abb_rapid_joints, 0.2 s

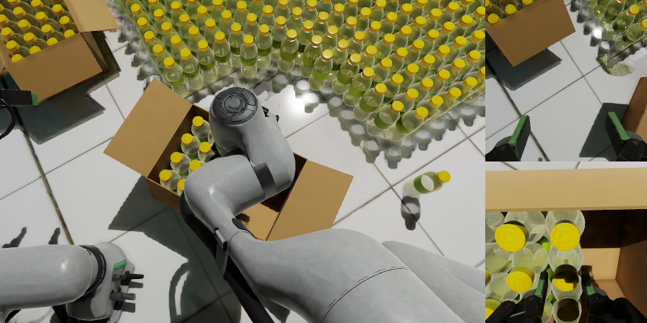R joints -20 -28 73 -142 36 128 57, 261 -15 175, -1 1 -100, -45 -89 -1, 45. L joints 6 -62 7 -161 1 125 10, 343 445 370, 44 -2 -90, 3 -100 4, 90. Camera 57 -47 925, 28 3 -96, 2 -100 -3
T_ROB_R: MoveAbsJ [-19.5,-28.2,73.4,-141.9,35.7,127.8,56.8], vmax, fine, tool0;
T_ROB_R: g_MoveTo 45.3;
T_ROB_L: MoveAbsJ [5.7,-61.7,7.2,-161.1,0.7,125.2,9.9], vmax, fine, tool0;
T_ROB_L: g_MoveTo 90.3;

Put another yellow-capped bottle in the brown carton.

T_ROB_R: MoveAbsJ [-15.6,-31.8,63.9,-138.0,33.0,118.0,55.7], vmax, fine, tool0;
T_ROB_R: g_MoveTo 45.4;
